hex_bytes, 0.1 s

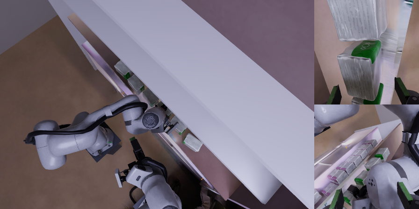R -97 897 72, -39 65 66, -20 -76 63, 87. L 28 1152 292, 16 92 35, -63 37 -68, 88. Camera 1237, 0 96 28, 100 0 0

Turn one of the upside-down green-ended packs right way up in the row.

8008008008008008000158C48357CD7CF8EA7C4000
